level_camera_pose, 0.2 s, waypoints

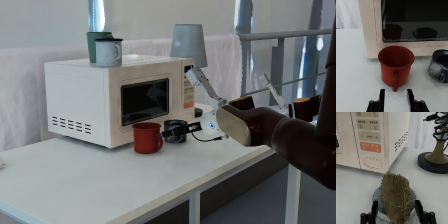R 236 373 1589, -93 18 33, 33 -1 94, 65. L 10 326 1209, -67 34 66, 70 0 71, 39. Camera 407, 0 21 98, 100 0 0
R559593647407518533533499594065 L502582552433534566570500571039

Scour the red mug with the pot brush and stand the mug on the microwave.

R559593647407518533533499594066 L502583553433534566570500572040
